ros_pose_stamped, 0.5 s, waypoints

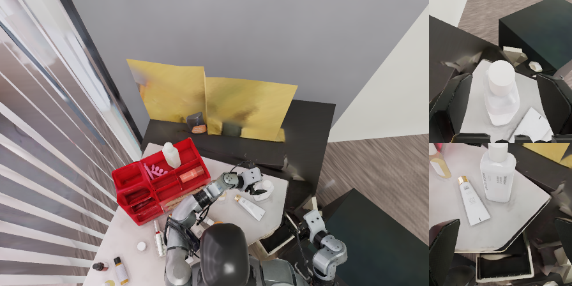R 176 -270 204, 73 35 -59, 43 -90 -1, 82. L 315 -170 182, 6 -89 -46, -100 -7 1, 59. Camera 2 37 1120, 47 -3 -88, -6 -100 0
right_pose: {position: {x: 0.1756, y: -0.2701, z: 0.2037}, orientation: {x: -0.871, y: -0.192, z: -0.441, w: 0.104}}
right_gripper: {position: 0.0817}
left_pose: {position: {x: 0.3151, y: -0.1704, z: 0.1819}, orientation: {x: 0.626, y: -0.582, z: 0.378, w: 0.356}}
left_gripper: {position: 0.0586}

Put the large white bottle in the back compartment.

right_pose: {position: {x: 0.1756, y: -0.2701, z: 0.2038}, orientation: {x: -0.871, y: -0.193, z: -0.441, w: 0.104}}
right_gripper: {position: 0.0818}
left_pose: {position: {x: 0.3214, y: -0.1933, z: 0.1491}, orientation: {x: 0.631, y: -0.581, z: 0.377, w: 0.350}}
left_gripper: {position: 0.0577}
